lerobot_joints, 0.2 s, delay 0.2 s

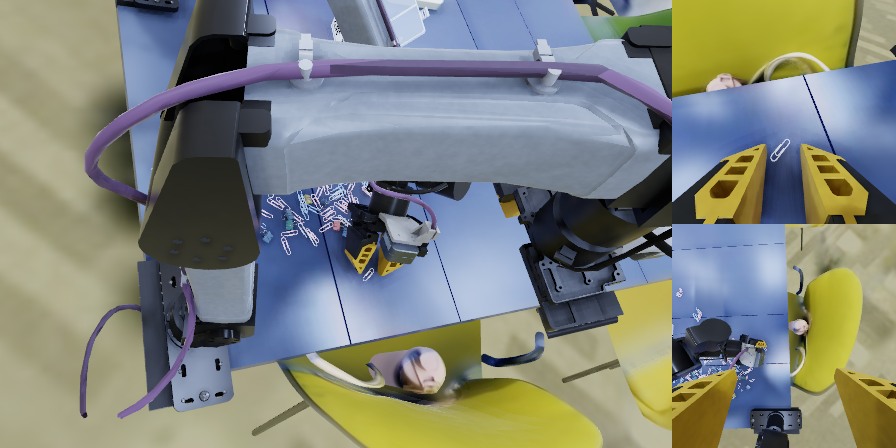R joints -13 77 96 -83 -6 -11, 276 -353 304, 46 1 -89, 0 -100 -2, 93. L joints -57 150 122 -23 32 33, 266 -263 20, -17 -73 -66, -98 20 2, 30. Camera -91 -434 626, 43 34 -84, 90 -22 38
{"right_j1.pos": -12.7, "right_j2.pos": 77.5, "right_j3.pos": 96.5, "right_j4.pos": -82.6, "right_j5.pos": -6.5, "right_j6.pos": -10.7, "right_grip.pos": 100, "left_j1.pos": -57.1, "left_j2.pos": 150.3, "left_j3.pos": 121.9, "left_j4.pos": -23.3, "left_j5.pos": 32.5, "left_j6.pos": 32.7, "left_grip.pos": 32}

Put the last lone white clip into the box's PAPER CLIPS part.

{"right_j1.pos": -12.7, "right_j2.pos": 77.5, "right_j3.pos": 96.5, "right_j4.pos": -82.6, "right_j5.pos": -6.5, "right_j6.pos": -10.7, "right_grip.pos": 100, "left_j1.pos": -57.0, "left_j2.pos": 151.4, "left_j3.pos": 121.6, "left_j4.pos": -22.2, "left_j5.pos": 32.9, "left_j6.pos": 34.0, "left_grip.pos": 32}
